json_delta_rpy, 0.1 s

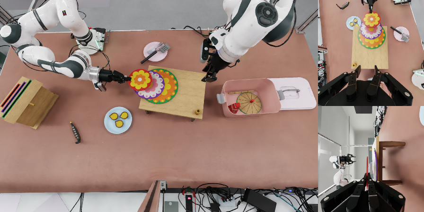R 393 -162 207, 18 98 0, -2 0 -100, 6. L 475 236 382, -5 -24 -97, -98 18 0, 51. Camera 869 35 1046, -34 -2 -94, 0 100 -2

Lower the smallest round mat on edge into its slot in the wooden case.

{"right": {"position": {"x": 3.2, "y": -13.6, "z": 7.2}, "rotation": {"roll": -1.5, "pitch": 0.4, "yaw": -0.2}, "grip": 0.00}, "left": {"grip": 0.56}}
